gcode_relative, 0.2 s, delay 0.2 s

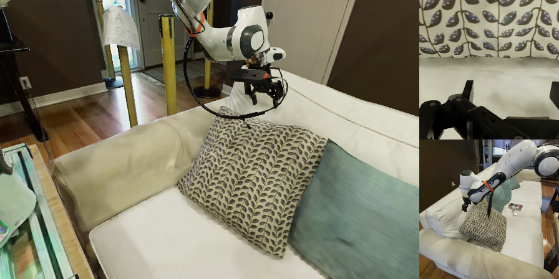R 817 -23 460, 25 -20 -95, -7 97 -22, 89. Camera 115 -486 848, 56 61 -56, 76 -65 5

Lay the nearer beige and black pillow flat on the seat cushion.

G91 G1 X4.1 Y-1.5 Z-22.9 A0.5 B0.2 C0.5 S88.8
